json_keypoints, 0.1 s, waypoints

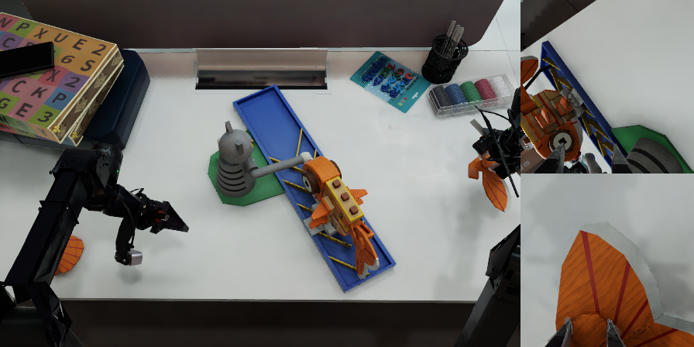R 471 -477 101, 24 -13 -96, -82 -56 -13, 21. L 308 175 146, -11 -72 -69, 37 61 -70, 28. Camera 5 1 938, 47 2 -88, 0 -100 -2
{"right": {"points": [442.1, -462.0, 216.8, 488.2, -465.9, 104.1, 454.5, -489.0, 98.7]}, "left": {"points": [321.7, 260.9, 229.2, 317.2, 189.8, 129.6, 299.3, 160.2, 163.2]}}

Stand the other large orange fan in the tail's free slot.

{"right": {"points": [444.8, -429.4, 232.8, 484.9, -437.6, 119.5, 467.9, -447.5, 116.0]}, "left": {"points": [328.5, 244.6, 213.5, 318.8, 167.7, 119.0, 300.9, 141.6, 153.8]}}
